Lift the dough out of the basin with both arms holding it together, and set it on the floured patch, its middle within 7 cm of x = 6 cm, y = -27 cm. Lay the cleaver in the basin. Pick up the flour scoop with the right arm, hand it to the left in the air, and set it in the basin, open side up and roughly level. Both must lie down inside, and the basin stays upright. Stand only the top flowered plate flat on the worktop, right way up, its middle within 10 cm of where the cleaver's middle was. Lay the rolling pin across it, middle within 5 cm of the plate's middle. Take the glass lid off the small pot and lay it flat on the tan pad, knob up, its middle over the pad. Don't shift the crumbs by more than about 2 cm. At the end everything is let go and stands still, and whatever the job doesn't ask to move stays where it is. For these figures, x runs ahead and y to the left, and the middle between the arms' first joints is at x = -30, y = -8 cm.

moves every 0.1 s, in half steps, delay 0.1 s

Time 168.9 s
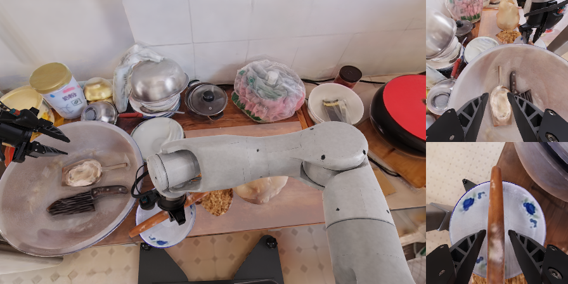C560 R468680293482597487454504589044e556601298 L397647328553585505509500400036e389571252

R517438528502514502500
R524448563503532506506e543464496
R528462593507548509506e549444495
R542478621511562509507
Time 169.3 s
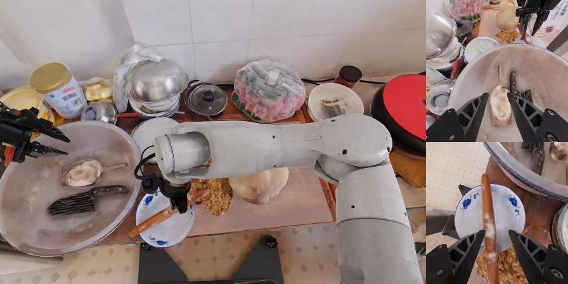C560 R470670298478597489465502594046e561596298 L397647328553585505509500400036e389571252

R545486631511566509500
R549492632511568509506
R545494631513568511500e531502491
R545494629512566515506
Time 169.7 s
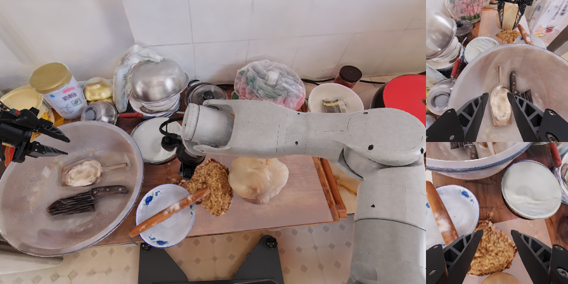C560 R479666327469594512517493598055e570591296 L397647328553585505509500400036e389571252

R543498629514564520505
R539500627514564524500
R537502625515564526500
R539500627513566526500
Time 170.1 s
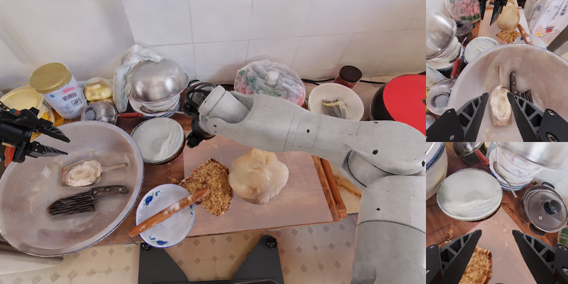C560 R486665351467588535556489582060e575596294 L397647328553585505509500400036e389571252

R541502625511566525500e480530502
R536500616512562521500e467528507
R535500606508556517500
R523500573505540515500
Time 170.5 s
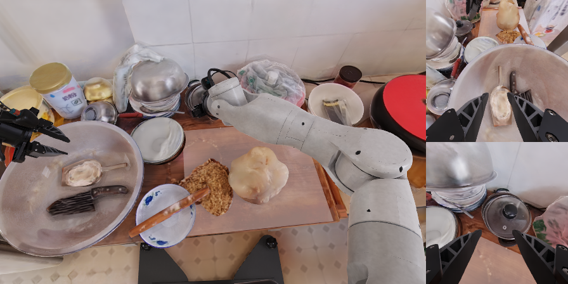C560 R494664380476577560591496542060e571603294 L397647328553585505509500400036e389571252

R519500550503526508500
R508504521502512504500
R501504506
R500504498
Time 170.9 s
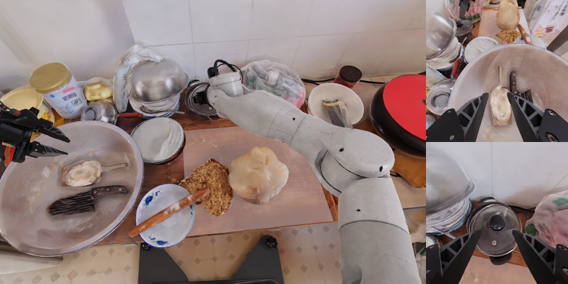C560 R497664389482574565596500527060e566606295 L397647328553585505509500400036e389571252

hold
hold
R499514512
R496526524
R494544536
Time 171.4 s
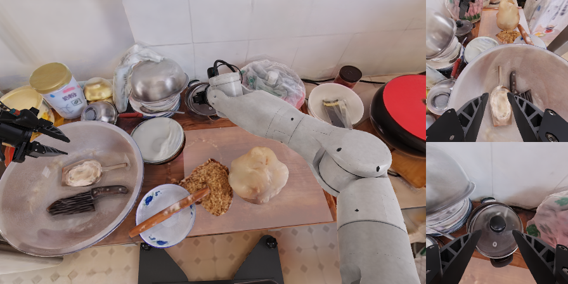C560 R496665390481574565596501527060e564606295 L397647328553585505509500400036e389571252

R493554544
R498548536
R503534526
R503518514500502498460
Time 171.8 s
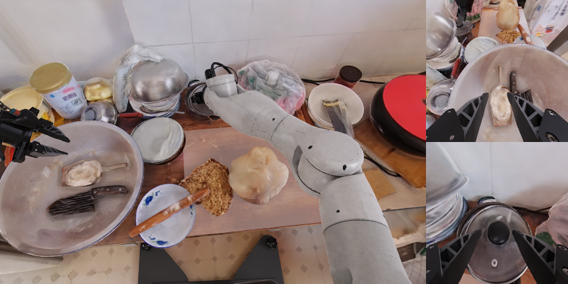C560 R494674397481574565596501527060e554608296 L397647328553585505509500400036e389571252

R502508504500500498460
R502504500498500500460
R500504498498500500460
R502504498498500498460
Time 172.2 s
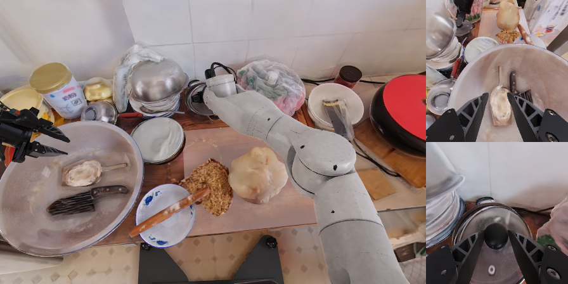C560 R494675399482574565596501527042e552609297 L397647328553585505509500400036e389571252

R502504498498500498460
R502504498
R502504498
hold
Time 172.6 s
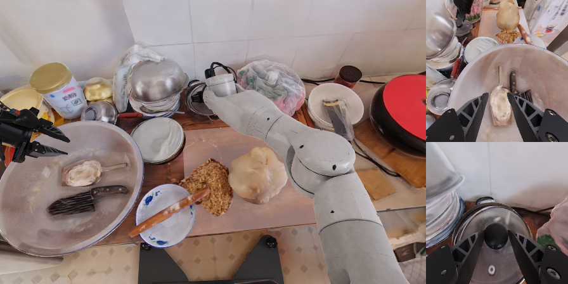C560 R494675399482574565596500526042e552608297 L397647328553585505509500400036e389571252

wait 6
R500488496
R501474494
R503456472
R507442454
R517432431504500504490
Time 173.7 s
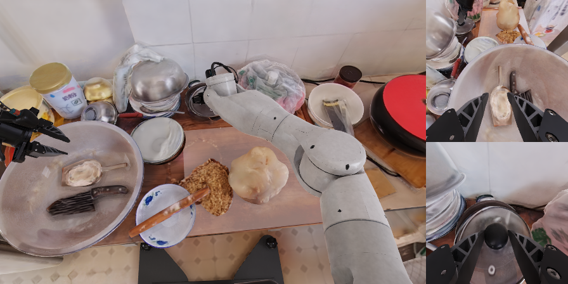C560 R497672394484576563597499526043e558607296 L397647328553585505509500400036e389571252

R529426415504500504490
R557430415504502504490e613508457
R577438418504502504490e612510445
R598454426501504506490
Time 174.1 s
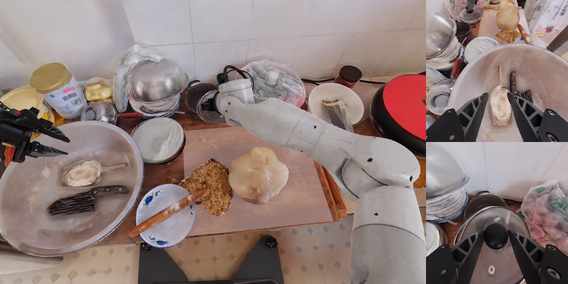C560 R507660377485576564597499524043e579607290 L397647328553585505509500400036e389571252

R605462435502504504490
R618474446502506502490
R622484450502506502490
R625496457504506502490e580486404
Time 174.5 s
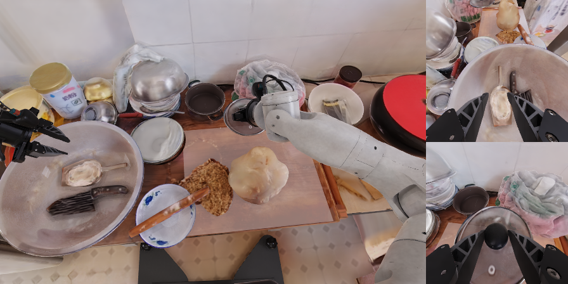C560 R530656363486576563598501521043e600604274 L397647328553585505509500400036e389571252

R630500463504506500490e571484397
R627512459
R629516461502506500490
R629526459502508500490
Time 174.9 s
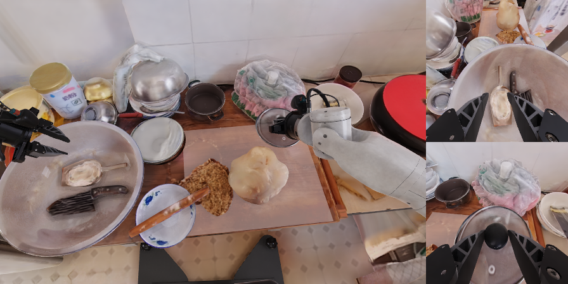C560 R553658355486576564598501520043e613600257 L397647328553585505509500400036e389571252

R621532456502506500490
R622540452502506498490
R622540452502506498490
R622540452502506500490
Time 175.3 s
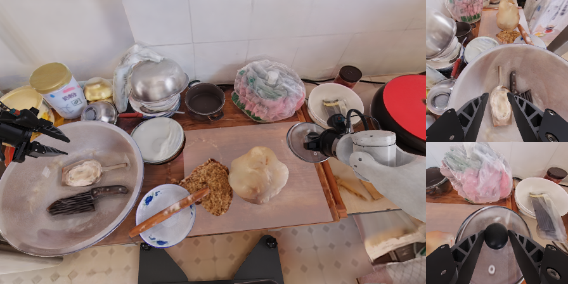C560 R581666344489576564599501515042e619590237 L397647328553585505509500400036e389571252

R626536453502506500490
R628534453502506498490
R629532455502504498490e496460477
R629534455502504498490e497466492
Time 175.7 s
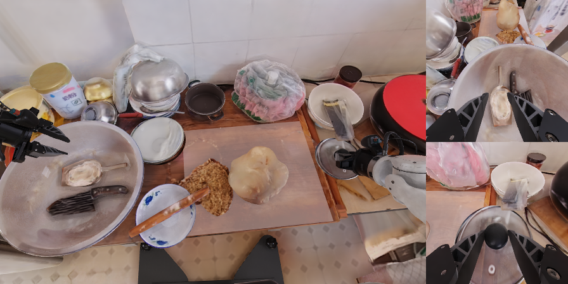C560 R605675334490575565599502512042e620583228 L397647328553585505509500400036e389571252

R632534453502504496490
R619536458
R610540463
R573544479502502498490
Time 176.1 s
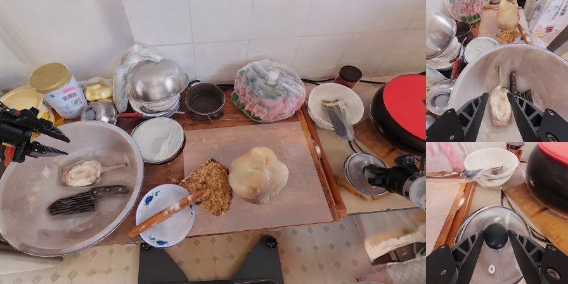C560 R630683324492575565599501511042e619580227 L397647328553585505509500400036e389571252

R545546491
R514536501
R508526505
R499510508504500498519
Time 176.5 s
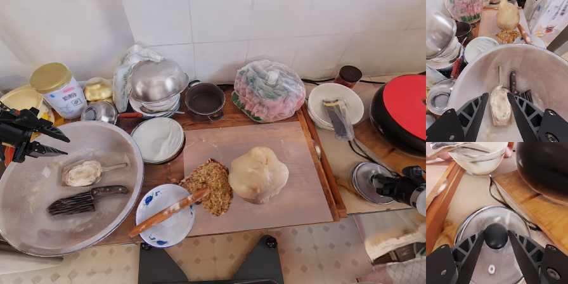C560 R638693321493576565600501509043e620585231 L397647328553585505509500400036e389571252

R499500508502500498519
R498498504502500500517
R494498503
R494498503
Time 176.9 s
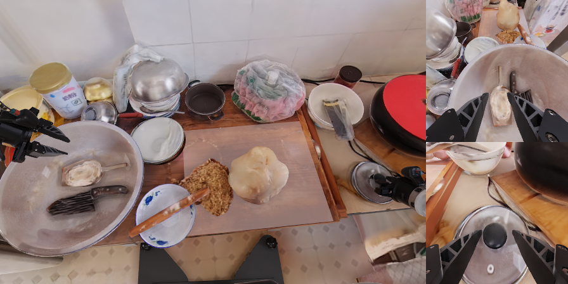C560 R638693321495575566600500508060e620586232 L397647328553585505509500400036e389571252

R493498505
R496498504
R498498504
hold
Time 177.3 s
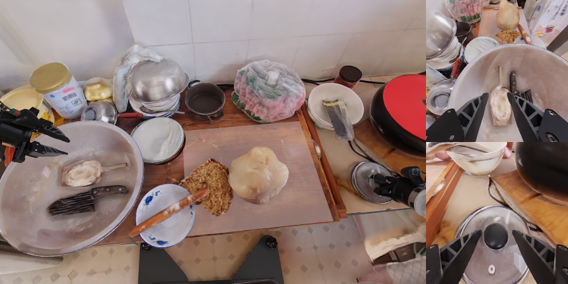C560 R638693321494575566600500509060e620586232 L397647328553585505509500400036e389571252

hold
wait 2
R501482492
R502466484
R507432467
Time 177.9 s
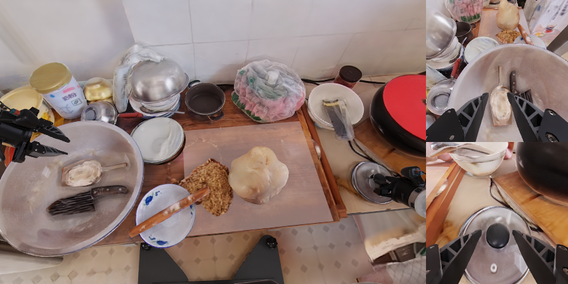C560 R637691321493575566600500509060e620584230 L397647328553585505509500400036e389571252

R505406452
R506418462
R500446476
R497474490
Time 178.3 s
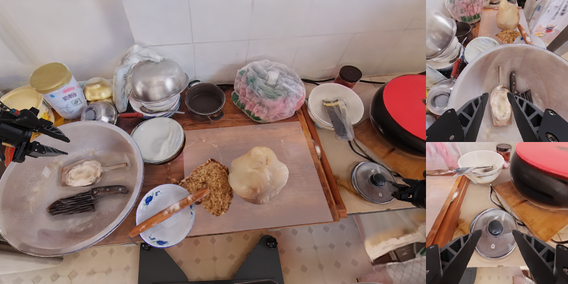C560 R639677313494575566600500509060e618573222 L397647328553585505509500400036e389571252

R502488498
hold
hold
hold
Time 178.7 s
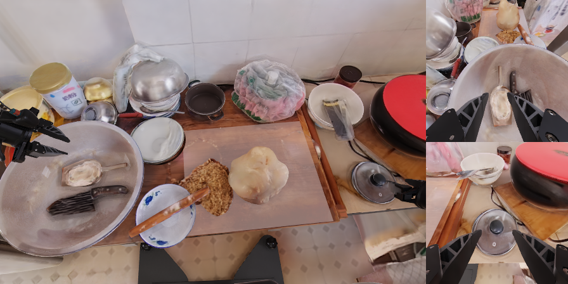C560 R638675312494575566600500509060e617571220 L397647328553585505509500400036e389571252

hold
hold
hold
hold
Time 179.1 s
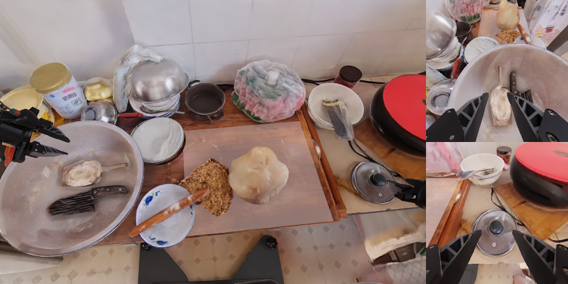C560 R639675312494574566600500509060e617571220 L397647328553585505509500400036e389571252

hold
hold
hold
hold
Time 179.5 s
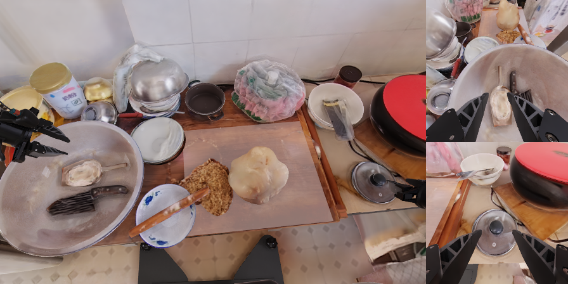C560 R639675312494574566600500509060e617571220 L397647328553585505509500400036e389571252

hold
hold
hold
hold
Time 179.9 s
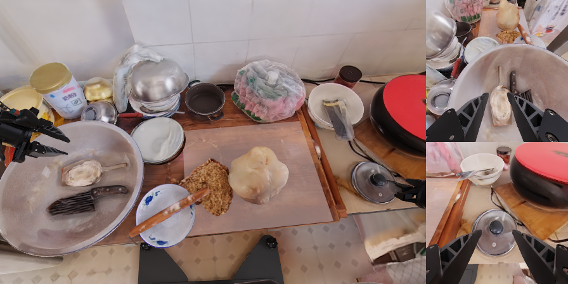C560 R639675312494574566600500509060e617571220 L397647328553585505509500400036e389571252

done
